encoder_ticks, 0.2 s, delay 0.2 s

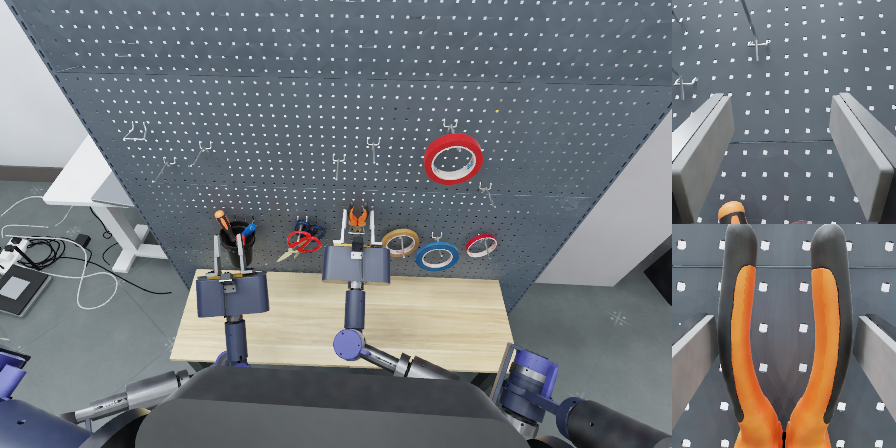R joints 128 -97 -145 -63 -85 69 99, 577 -18 358, 94 0 34, 0 -100 0, 59. L joints 82 79 -40 -73 120 88 -120, 464 277 388, 76 11 64, 14 -99 1, 44. Camera -39 -3 1092, 62 4 -78, 6 -100 -1
3499,943,394,1330,1086,2831,3171,59,2982,2949,1590,1215,3408,3052,681,44

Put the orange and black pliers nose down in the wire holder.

3510,930,368,1397,1064,2859,3233,18,2982,2949,1590,1215,3408,3052,681,44
